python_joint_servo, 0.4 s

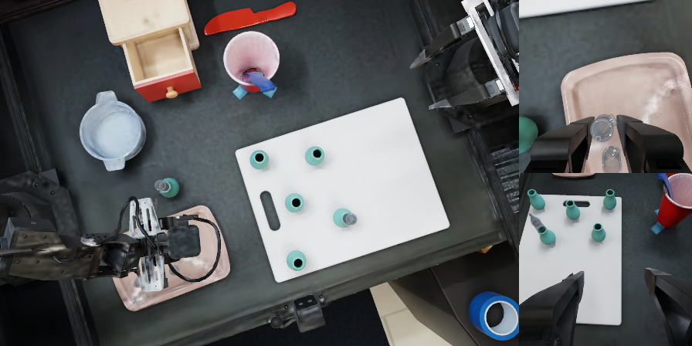R joints 6 -68 59 -2 49 2, -15 -263 219, -5 76 -65, 100 7 0, 61. L joints -26 -9 55 16 21 -30, -110 185 36, -7 -38 -92, -99 17 1, 23. Camera -106 25 753, 8 -3 -100, -32 -95 0
right.servo_j([0.103, -1.190, 1.032, -0.028, 0.859, 0.038])
right.gripper.move(0.061)
left.servo_j([-0.447, -0.155, 0.959, 0.284, 0.375, -0.532])
left.gripper.move(0.023)

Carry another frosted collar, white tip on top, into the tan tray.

left.servo_j([-0.446, -0.132, 0.966, 0.282, 0.361, -0.525])
left.gripper.move(0.011)
